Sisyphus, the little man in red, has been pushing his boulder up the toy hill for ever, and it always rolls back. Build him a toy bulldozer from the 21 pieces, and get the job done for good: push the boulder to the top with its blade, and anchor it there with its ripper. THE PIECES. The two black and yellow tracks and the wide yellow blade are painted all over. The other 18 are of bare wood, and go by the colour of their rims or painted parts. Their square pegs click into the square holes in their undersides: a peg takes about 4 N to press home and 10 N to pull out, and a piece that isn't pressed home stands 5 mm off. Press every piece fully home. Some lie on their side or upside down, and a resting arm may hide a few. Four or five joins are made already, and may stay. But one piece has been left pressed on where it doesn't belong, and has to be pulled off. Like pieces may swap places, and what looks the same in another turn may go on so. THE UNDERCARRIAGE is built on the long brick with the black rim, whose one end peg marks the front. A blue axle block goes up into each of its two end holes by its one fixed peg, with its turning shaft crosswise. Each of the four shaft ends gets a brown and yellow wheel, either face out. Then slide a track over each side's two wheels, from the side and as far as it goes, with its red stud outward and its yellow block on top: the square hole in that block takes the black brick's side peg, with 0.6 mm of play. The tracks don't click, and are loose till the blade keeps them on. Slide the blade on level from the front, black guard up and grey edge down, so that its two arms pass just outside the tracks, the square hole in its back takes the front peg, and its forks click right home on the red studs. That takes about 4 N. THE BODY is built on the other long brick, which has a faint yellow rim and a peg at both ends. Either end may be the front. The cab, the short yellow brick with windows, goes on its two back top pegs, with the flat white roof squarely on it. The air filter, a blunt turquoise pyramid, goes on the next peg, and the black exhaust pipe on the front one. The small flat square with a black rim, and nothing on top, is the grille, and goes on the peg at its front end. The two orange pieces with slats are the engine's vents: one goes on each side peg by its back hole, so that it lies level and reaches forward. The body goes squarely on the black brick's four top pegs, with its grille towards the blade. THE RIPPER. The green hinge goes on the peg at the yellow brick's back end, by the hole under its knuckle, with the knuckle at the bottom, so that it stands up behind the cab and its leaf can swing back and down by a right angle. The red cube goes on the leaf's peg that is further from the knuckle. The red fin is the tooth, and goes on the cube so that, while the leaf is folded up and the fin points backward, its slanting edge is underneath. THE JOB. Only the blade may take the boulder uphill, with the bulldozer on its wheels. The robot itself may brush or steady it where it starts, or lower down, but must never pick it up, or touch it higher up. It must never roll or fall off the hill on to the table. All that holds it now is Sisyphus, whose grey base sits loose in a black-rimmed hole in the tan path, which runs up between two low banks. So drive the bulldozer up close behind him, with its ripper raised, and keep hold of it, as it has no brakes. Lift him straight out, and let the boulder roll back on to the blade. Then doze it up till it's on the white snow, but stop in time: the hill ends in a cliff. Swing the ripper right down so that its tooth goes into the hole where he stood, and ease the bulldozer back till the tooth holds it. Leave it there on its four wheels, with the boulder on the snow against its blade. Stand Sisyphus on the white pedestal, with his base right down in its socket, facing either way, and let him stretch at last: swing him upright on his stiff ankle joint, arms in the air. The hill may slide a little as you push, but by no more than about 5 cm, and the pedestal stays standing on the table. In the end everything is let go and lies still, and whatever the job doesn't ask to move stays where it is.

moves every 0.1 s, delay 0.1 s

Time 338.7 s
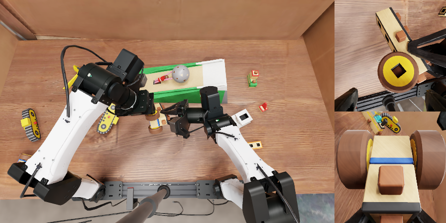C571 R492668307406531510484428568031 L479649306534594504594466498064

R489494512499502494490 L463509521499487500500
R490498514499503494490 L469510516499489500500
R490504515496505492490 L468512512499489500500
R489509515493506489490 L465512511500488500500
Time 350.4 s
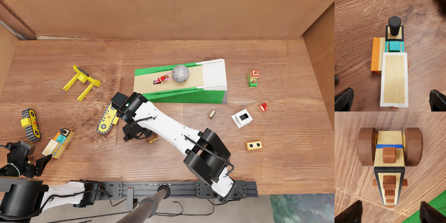C571 R483688303514598510448499585051 L376689278530572563590501456072

R499498499 L501501502
L501500501
hold
hold
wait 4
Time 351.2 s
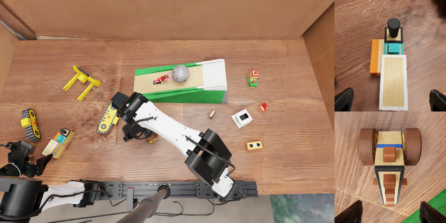C571 R483688303513599510448499585051 L376689278531571563590501456072

hold
hold
L501501502
L502502504500500501500
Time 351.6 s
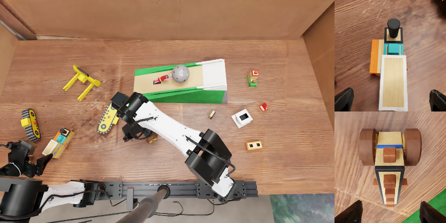C571 R483688303513599510448499585051 L376689279531571563590500456072

L503504507
L503504508501499502500
L505507511
L506508512
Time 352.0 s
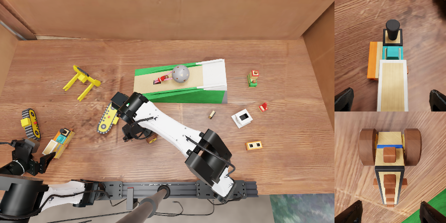C571 R483688303513599510448499585051 L378692281531571563589500455072

L505503509
L503502508
L501502508
L502502508
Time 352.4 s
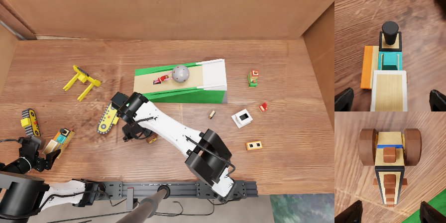C571 R483688303513599510448499585051 L380696284532571563590499456072

L501501506500499501500
L500500505
L500501505
L501502505
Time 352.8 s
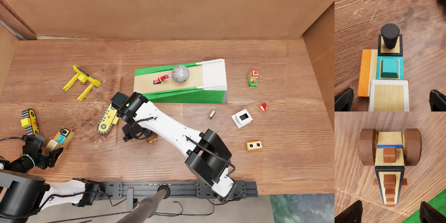C571 R483688303513599510448499585051 L381698286532571563590499456072

L501502504
L500500503500500501500
L499499502
L498499501
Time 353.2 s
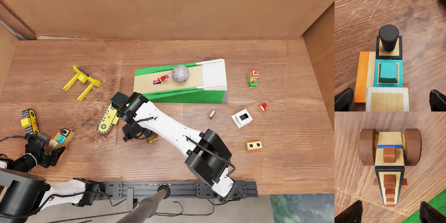C571 R483688303513599510448499585051 L382699287532571562590498456072

L497499500
L497499500
L497499500
L497499500
L497499500
L497499500
L498499500
L498499500
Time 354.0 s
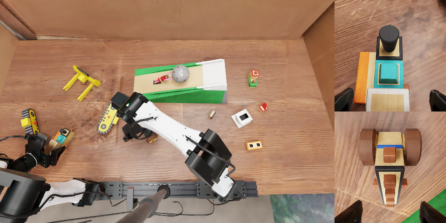C571 R483688303513599510448499585051 L382699287532571562590499456072

hold
hold
L499499500
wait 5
L499499500500500500460
L499499500500500500460
L499499500500500500460
L499499500500500500467
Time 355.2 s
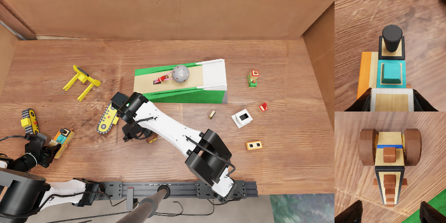C571 R483688303513599510448499585051 L381699288531571563590499456032

L499499500500500500470
L499499500500500500470
L499499500500500500470
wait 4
R503498503500502500520
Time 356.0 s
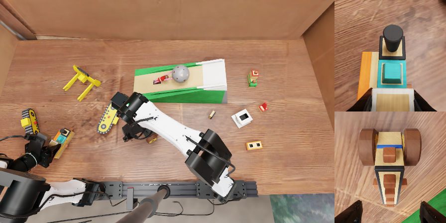C571 R483687303513599510448499585051 L381699288531571563590499456031

R507495507501503502520
R514496512500507503510
R521497516499510504500
R532502520498515504500
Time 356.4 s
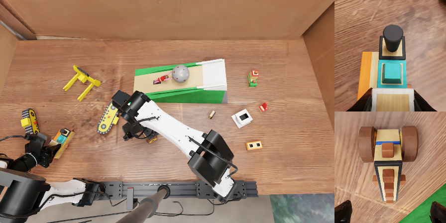C571 R484685304511599510450497586071 L382699287532571563590499456031

R537507519497517504500 L498499500
R541511517495518504500
R542511516495519505500
R531511510496513504500
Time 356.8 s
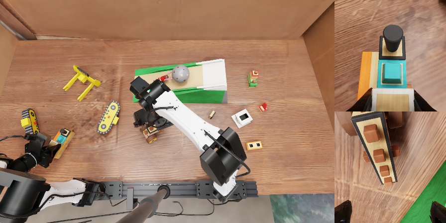C571 R495684312507599508466494594071 L382699287532571562590499456031

R531511508496514504500
R535511508495515505500
R530511505495513504500
R533510505496514505500
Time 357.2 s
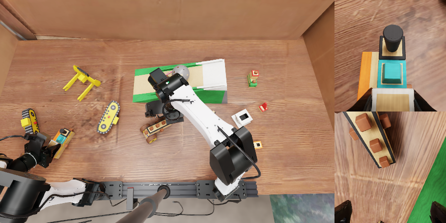C571 R505685316503600506482494598071 L381699288531571563590499456031

R535511504497516506500
R528511501496512504500
R531511502496514504500
R534512501496516506500
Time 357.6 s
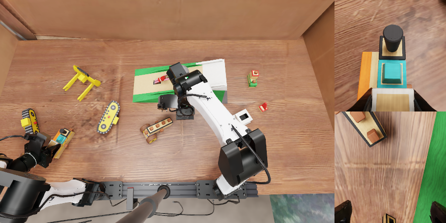C571 R515685319498600506497494600071 L381699288531571563590500456031

R543512501497519507500
R546511500497521508500
R543512497498520508500
R541513495497520508500
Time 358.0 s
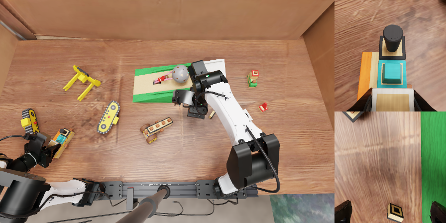C571 R528686321493599508517493598071 L381699288531571563590500456031

R540513492497519508500
R539513491498520509500
R539513489499520509500
R536512488499519509500
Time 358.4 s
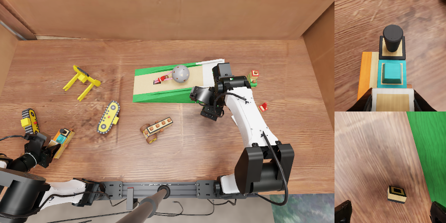C571 R542687321487598512538494592071 L381699288531571563590499456031

R523512489498513507500
R519513489498512507500
R518513489499511507500
R517513488498510506500
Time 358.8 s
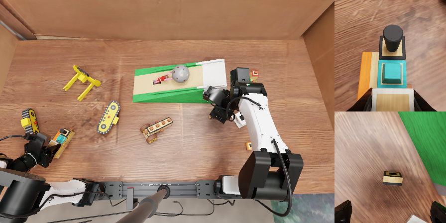C571 R551688319484597516553495585071 L381699288531571563590499456031

R510516490498508505500
R505520492498506504500
R504522492496505504500
R504521491496505504500
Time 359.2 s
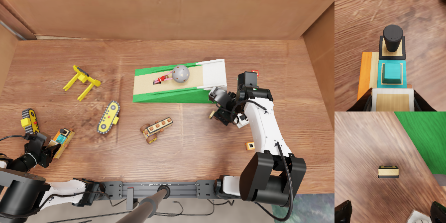C571 R554690318482597519559495581071 L381699288531571563590499456031

R503521493496504503500
R502523491495503503500
R501523492495502503500
R501522491494502503500
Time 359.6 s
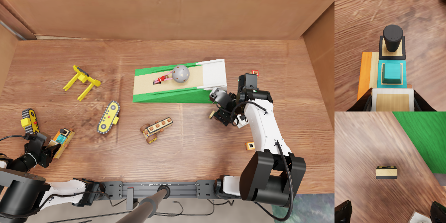C571 R555692319482596521560494580071 L381699288531571563590499456031

R501521490493502503500
R501521490493502503500
R501520490494502502500
R501519491494502502500
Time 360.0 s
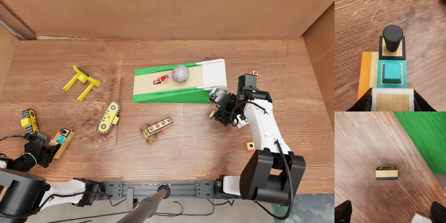C571 R555693319481596520560495580071 L381699288531571563590499456031

R501519491494502502500
R501518491494502502500
R501518491494502502500
R501518491494502502500
R501518491494502502500
R501518491494502502500
R501515492495501502500
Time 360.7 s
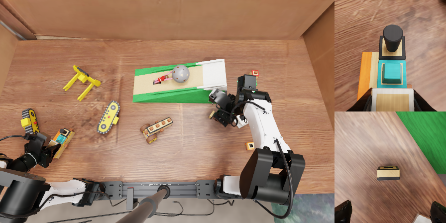C571 R555695318481596518561497579071 L381699288531571563590499456031

R501508496
R501505498
R501505498
R501505498
R501505498
R501505498
R501504498
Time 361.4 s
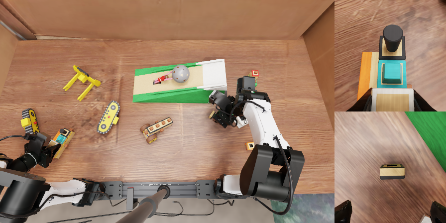C571 R555697317480597516562500579071 L381699288531571563590499456031

R500503498
hold
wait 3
R499504500
R498507502
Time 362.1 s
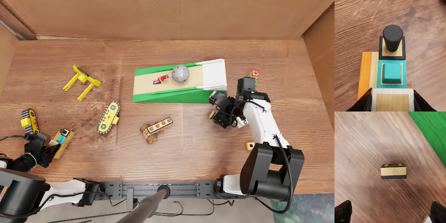C571 R555697316480597516562500578071 L381699288531571563590499456031

R497510503500498500500
R496512503
R493516504500497501500
R492518504500496501500
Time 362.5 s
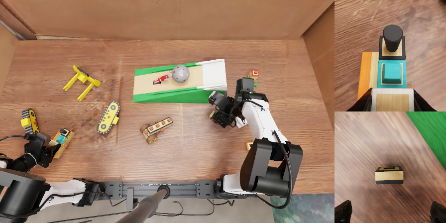C571 R555701318480597517562500578071 L381699288531571563590499456031

R492515502500496501500
R492512501500496500500
R492510501500497500500
R492510501
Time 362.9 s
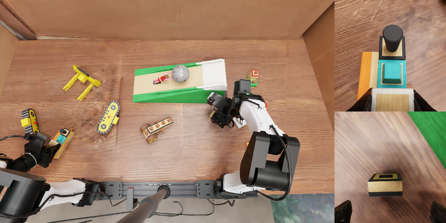C571 R554706319479596517561500579071 L381699288531571563590499456031

R493507500
R493506500
R493506501
R493508500
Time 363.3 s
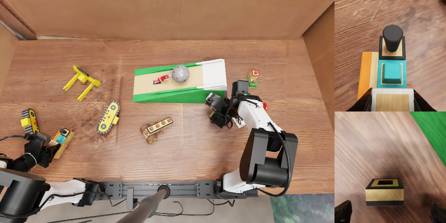C571 R554709320479596517560500580071 L381699288531571563590499456031

R493509500
R494506500
R494503499
R495501500
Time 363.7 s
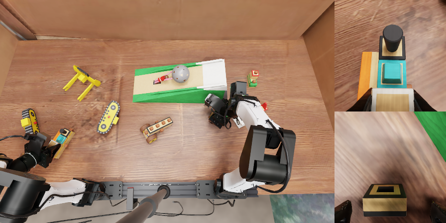C571 R553711320478596516560500580071 L381699288531571563590499456031

R495500500
R495500500
R495500500
R495500500
R495500500
R495500500
R496500500
hold
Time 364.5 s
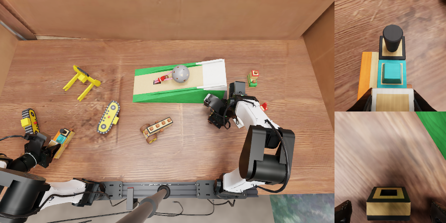C571 R552711320478596516559500581071 L381699288531571563590499456031

hold
hold
hold
R500500500500500500460
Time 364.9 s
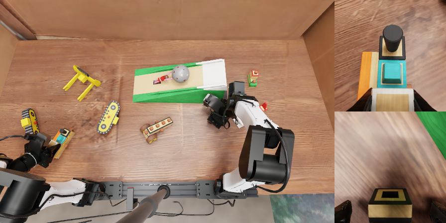C571 R552711320478596516559500580071 L381699288531571563590499456031

R501500500500500500460
R501500500500500500460
R501500500500500500468
R501500500500500500470
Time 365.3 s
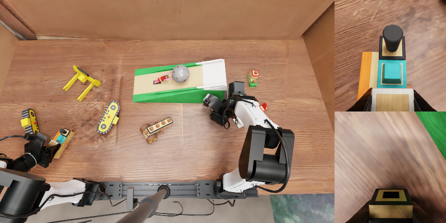C571 R552711320478596516559500580030 L381699288531571563590499456031

R501500500500500500470
R501500500500500500470
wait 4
R501493505502500499490 L498493502502499501490
R501485510504500499490 L496486504503499503490
R501478512505500499490 L496480504503500503490
R502472514506499499490 L496475504503500504490
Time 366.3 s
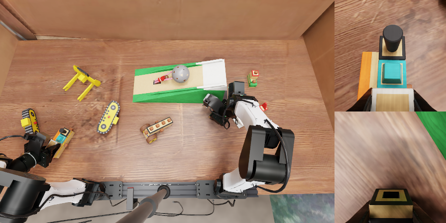C571 R552711320478596516559500580030 L381698288532571563590499456031

R499465516509498499490 L499471505503500504490
R496460517510496499490 L503470506502501503490
R490464517512492499490 L514471511501503499490
R483471517513487499490 L524472517501505496490
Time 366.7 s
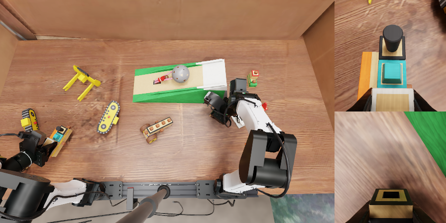C571 R551705321478596517559499581030 L382691289533570564589499455031

R481477514512487499490 L526476517501505495490
R480479513512486499490 L528476516500505494490
R479479513513486499490 L531476515499505493490
R479481511512486500490 L532477514499505494490
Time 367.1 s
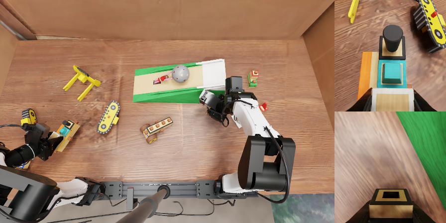C571 R546702323477595522549492587030 L392685294544567559585490448031

R478482509512485500490 L533477512499505493490
R477483507512484500490 L535476511498505492490
R477483505511485500490 L534477510498505493490
R476482503511485500490 L534476508497505493490
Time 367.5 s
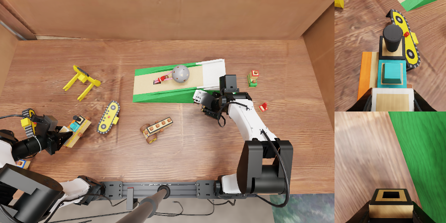C571 R540699326474593527536483592030 L404679297556564553578479442031

R476482504512485500490 L536476506496506492490
R477482504512485500490 L535477505496505493490
R476481503512485500490 L534481511495506493490
R475481502512485500490 L535483517494506492490
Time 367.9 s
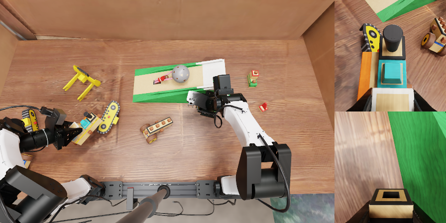C571 R533696328471590532523474594030 L416674299566561543570468437031

R476481502512486500490 L532486518494505491490
R476481501512486500490 L533490520491504490490
R475480500512485500490 L534494522489505490490
R476481500511486500490 L532495522490504491490
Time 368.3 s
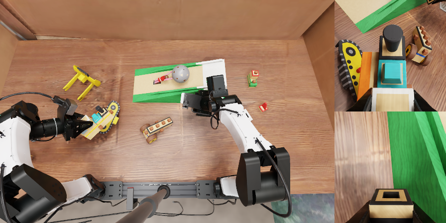C571 R526693329467587537510464593030 L428670304575558532561458433031

R476480499512485501490 L533495520490504492490
R475479498512485501490 L536494518490504492490
R476479497512486501490 L535494517490504493490
R475479497512486501490 L536494514490504493490
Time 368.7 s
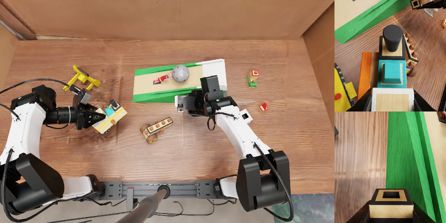C571 R519690330461583540497455589030 L440669310581555519551447432031

R474479496512485501490 L538494512489504493490
R475480495512486501490 L538494510490504494490
R473477493513484501490 L539494509490505494490
R470475492515483501490 L540494507490505495490
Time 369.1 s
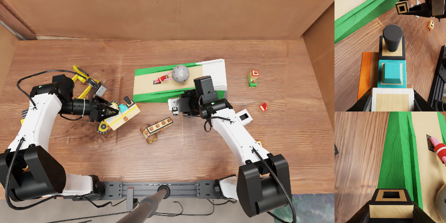C571 R512686329455579543485446583030 L453668313585551507543438435031

R477479494512487501490 L528495505492503496490
R476479491512486501490 L524495503493502497490
R475478490513485501490 L521495503494502497490
R478479491512487501490 L518496503496502498490
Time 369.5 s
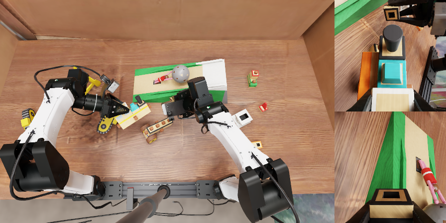C571 R504682328449574545474438574030 L462668314587549498538431438031

R479480490510489501490 L513499502497501499490
R481483490509491501490 L508502503498501501490
R481484489508492501490 L507503502
R487486492507494501490 L505503502
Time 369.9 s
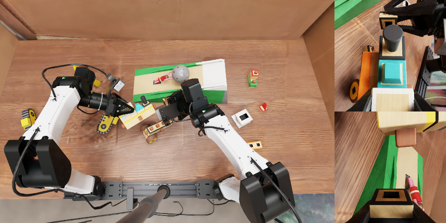C571 R497679326444570544467432565030 L466668314587548495536428440031

R489487493506497501490 L503503501499500502490
R490488493505498501490 L502504499
R491489493504499501490 L501504499
R494489496504500501490 L501504499
